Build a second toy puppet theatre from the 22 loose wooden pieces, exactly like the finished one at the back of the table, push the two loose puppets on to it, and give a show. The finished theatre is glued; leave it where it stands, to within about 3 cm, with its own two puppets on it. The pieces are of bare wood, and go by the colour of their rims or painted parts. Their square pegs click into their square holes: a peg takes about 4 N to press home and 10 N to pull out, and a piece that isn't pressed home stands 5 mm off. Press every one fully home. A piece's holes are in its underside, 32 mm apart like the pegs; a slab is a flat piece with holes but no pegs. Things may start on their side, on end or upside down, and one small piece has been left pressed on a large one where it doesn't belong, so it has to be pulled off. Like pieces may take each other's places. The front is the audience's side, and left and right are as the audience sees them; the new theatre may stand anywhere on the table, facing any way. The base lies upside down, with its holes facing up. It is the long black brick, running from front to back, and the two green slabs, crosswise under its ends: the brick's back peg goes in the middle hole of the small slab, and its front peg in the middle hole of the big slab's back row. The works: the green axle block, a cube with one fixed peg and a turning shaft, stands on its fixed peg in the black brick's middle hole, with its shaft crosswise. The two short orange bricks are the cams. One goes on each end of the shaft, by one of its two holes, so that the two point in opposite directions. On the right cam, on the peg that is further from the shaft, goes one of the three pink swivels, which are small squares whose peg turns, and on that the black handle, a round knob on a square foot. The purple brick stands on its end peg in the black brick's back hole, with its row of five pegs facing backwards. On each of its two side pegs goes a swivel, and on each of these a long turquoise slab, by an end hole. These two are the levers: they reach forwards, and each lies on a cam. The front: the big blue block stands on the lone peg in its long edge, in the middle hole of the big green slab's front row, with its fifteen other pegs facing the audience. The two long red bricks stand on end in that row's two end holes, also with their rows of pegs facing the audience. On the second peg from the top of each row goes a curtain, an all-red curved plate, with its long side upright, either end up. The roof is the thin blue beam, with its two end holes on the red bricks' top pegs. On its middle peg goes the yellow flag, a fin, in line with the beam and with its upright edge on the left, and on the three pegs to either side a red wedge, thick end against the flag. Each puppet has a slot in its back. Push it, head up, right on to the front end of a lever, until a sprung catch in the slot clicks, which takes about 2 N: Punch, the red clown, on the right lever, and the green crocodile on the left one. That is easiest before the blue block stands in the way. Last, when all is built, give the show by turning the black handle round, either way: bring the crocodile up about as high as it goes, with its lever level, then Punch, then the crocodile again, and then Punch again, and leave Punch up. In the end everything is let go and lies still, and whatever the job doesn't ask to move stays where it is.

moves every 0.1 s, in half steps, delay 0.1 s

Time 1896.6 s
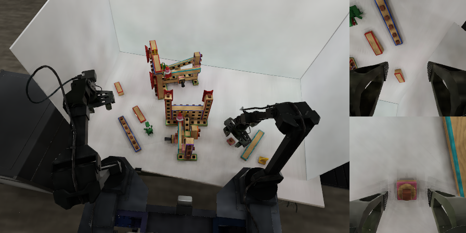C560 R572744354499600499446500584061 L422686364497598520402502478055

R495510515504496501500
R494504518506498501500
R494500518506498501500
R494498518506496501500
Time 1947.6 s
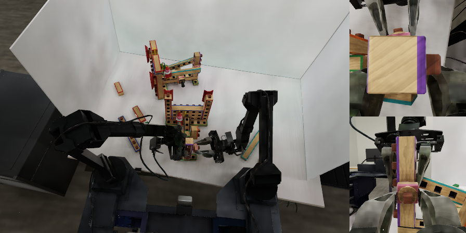C560 R523719334402483487513502401030 L513719331549587501500501400043

R500500500500500500490 L504502499
L504502501
R500500502 L506500501
R501502506 L506498501
R500500508 L506500501
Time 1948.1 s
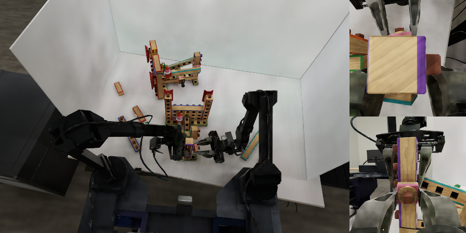C560 R523719333403483486514501401030 L513719331549587501500501400043

R500502508 L505500503
R497502503506504499490 L510496500501500496490
R490502502510502498490 L516492500
R492500500508502498490 L515492501
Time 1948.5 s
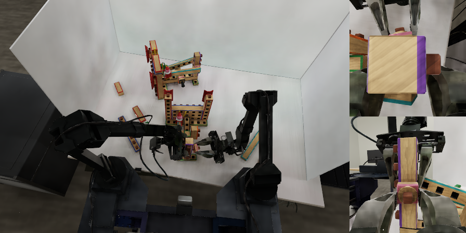C560 R523719333403482486514501401030 L514719331549587501500501400043

R494496493506500499490 L515492501
R493492489 L515492501
R493490487506498499490 L515492501
R494488485504496499490 L515492501
